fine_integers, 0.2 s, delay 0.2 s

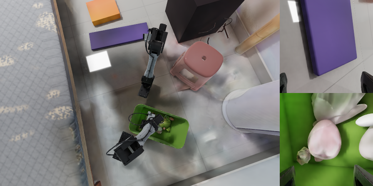R 125 -46 103, -4 -7 -100, 99 13 -5, 68. L -147 704 119, -66 32 -68, -31 71 63, 86. Camera 47 -11 1180, -7 18 -98, 93 36 0
12528,-4578,10267,20602,23538,-1249,6840,-14726,70409,11882,7130,-23318,-7231,8636

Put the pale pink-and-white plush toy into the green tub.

13827,-2929,20679,20767,23581,-234,6850,-14726,70405,11873,7129,-23319,-7230,8601
